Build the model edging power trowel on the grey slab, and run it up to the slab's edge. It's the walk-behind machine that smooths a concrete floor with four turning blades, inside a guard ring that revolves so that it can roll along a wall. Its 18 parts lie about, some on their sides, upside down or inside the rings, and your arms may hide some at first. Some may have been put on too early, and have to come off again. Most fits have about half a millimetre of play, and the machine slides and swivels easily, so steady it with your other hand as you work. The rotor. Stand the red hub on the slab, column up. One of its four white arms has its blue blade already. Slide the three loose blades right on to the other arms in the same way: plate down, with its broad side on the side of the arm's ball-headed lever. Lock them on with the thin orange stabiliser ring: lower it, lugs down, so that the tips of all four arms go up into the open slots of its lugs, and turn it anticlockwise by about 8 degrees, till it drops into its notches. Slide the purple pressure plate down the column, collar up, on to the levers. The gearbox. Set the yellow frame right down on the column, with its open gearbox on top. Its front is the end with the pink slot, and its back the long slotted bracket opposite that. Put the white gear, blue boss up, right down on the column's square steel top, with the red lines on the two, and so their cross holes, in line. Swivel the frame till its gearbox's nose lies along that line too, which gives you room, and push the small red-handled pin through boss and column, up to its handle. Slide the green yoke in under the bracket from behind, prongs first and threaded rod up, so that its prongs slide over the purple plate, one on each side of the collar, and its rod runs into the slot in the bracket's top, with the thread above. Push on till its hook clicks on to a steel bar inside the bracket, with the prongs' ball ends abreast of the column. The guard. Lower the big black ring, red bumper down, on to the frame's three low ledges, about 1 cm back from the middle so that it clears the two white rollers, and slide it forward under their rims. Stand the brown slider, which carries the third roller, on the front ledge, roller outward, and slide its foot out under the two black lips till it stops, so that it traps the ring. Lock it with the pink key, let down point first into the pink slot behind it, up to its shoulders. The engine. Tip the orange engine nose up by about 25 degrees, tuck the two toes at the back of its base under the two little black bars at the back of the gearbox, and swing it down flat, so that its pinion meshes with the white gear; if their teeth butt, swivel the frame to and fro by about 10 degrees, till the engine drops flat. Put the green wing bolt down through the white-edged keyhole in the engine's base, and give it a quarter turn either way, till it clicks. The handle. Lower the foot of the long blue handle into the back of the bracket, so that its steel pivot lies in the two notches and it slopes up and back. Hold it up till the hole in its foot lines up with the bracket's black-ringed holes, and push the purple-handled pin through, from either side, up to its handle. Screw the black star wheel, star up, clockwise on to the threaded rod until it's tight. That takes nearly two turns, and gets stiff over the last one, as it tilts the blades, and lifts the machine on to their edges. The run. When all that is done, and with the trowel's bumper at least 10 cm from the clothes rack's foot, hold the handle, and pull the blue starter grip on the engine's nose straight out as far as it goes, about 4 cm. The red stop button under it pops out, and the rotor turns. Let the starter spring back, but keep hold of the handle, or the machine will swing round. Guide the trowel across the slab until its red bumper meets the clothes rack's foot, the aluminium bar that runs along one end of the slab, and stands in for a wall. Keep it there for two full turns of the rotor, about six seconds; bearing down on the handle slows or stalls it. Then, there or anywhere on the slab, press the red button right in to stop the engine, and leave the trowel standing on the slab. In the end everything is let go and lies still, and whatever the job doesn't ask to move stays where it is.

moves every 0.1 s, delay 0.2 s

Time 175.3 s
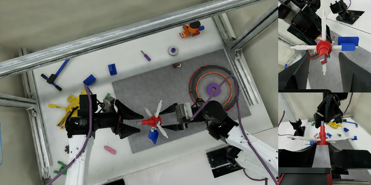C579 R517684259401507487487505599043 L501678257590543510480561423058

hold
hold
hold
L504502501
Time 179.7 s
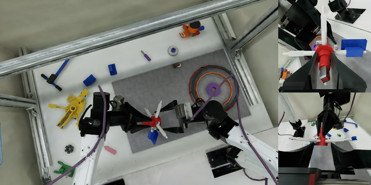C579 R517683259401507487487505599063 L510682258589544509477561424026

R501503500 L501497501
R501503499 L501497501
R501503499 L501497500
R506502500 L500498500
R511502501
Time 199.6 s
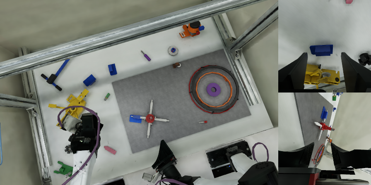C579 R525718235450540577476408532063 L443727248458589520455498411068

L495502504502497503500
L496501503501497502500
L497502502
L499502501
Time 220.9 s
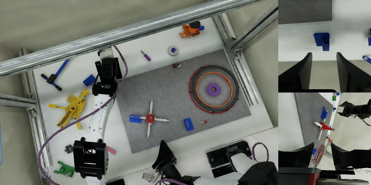C579 R525718235450540577476408532063 L465725323485572568402500479049

L495506503501496501500
L496506503501497501500
L497503502
L498501501
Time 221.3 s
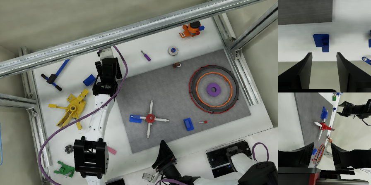C579 R525718235450540577476408532063 L464726324484571568403500477049

hold
hold
hold
hold
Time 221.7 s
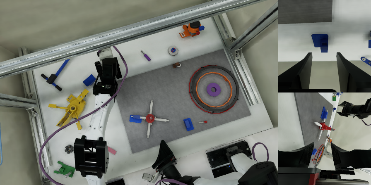C579 R525718235450540577476408532063 L464727324482570569403500476049

hold
L500504504
L499508508
L499508508
L498507511
L499500514
L499494517504501499500
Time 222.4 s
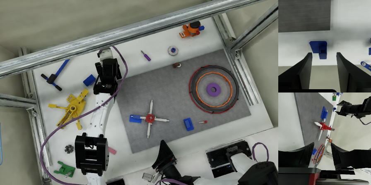C579 R525718235450540577476408532063 L463732324482572566403499475049

L500494517504501499500
L501494514503501499500
L502495514503502499500
L502496514503502499500
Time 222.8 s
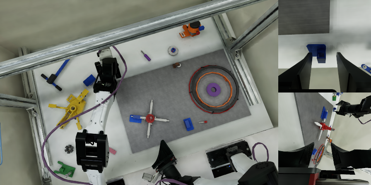C579 R525718235450540577476408532063 L462734326481572566403499474049

L502496514503502499500
L502495512503502499500
L502493510502502499500
L503493508
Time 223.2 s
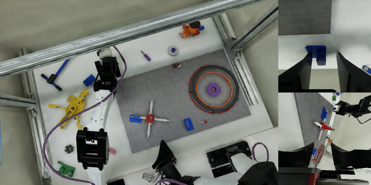C579 R525718235450540577476408532063 L462736328481572567403499474049

L503493507
L503493506
L503493505
L503494504
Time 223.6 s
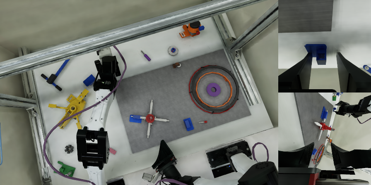C579 R525718235450540577476408532063 L461735329481571567404499474049

L502497501
L502500499
L501502498
hold
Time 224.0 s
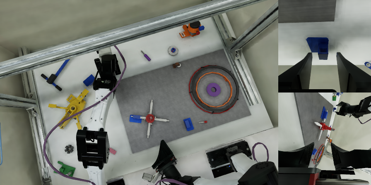C579 R525718235450540577476408532063 L462733331482570569403500474049

hold
hold
L500500500501500500460
L500500500501500500460
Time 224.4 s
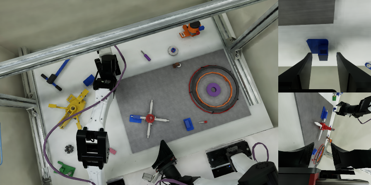C579 R525718235450540577476408532063 L462734330482571568403500475049

L500500500501500500462
L500500500500500500484
L500500500500500500484
L500501500500500500484
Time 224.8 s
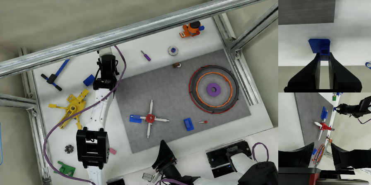C579 R525718235450540577476408532063 L462734330483571568403500475017

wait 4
L500495500
L500491499
L502486499
L504481498
L516478494
L529475491
L539473487501499500490
L551472483
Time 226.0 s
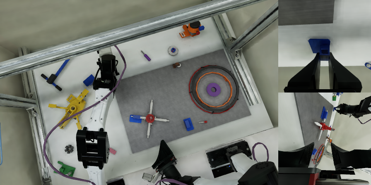C579 R525718235450540577476408532063 L462734330482572567403499475017

L554470481502498499490
L550469481503496499490
L543469481503494499490
L541471480502494499490
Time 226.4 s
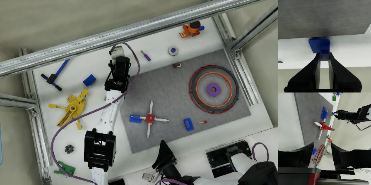C579 R525718235450540577476408532063 L477733326484573567402498478017

L530473484502495499490
L530473485503495499490
L531471487505494499490
L538471486505494499490
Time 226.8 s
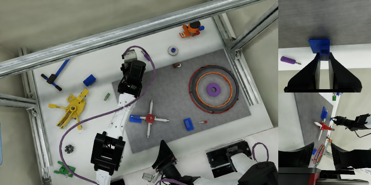C579 R525718235450540577476408532063 L490732321484574565402498478017

L531471489505495499490
L536472488504496499490
L536475488504495499490
L536477488504494500490
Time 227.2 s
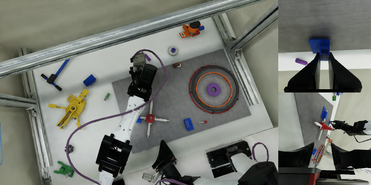C579 R525718235450540577476408532063 L500731317483574565403498476017

L528482490504494500490
L526491489502495501490
L519499490501495501490
L516502492501494502490
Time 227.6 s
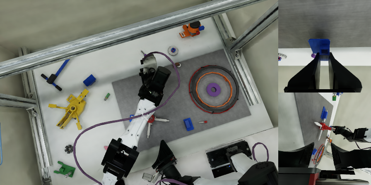C579 R525718235450540577476408532063 L511726314484572567403501476017

L513503492501495502490
L513501493501496502490
L511498494501496501490
L508498496502496501490
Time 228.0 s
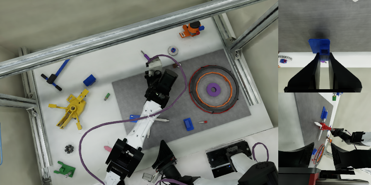C579 R525718235450540577476408532063 L516728312483572567403501474017

L506499497502496501490
L506501497501496502490
L507503497501497502490
L506502497501497502490
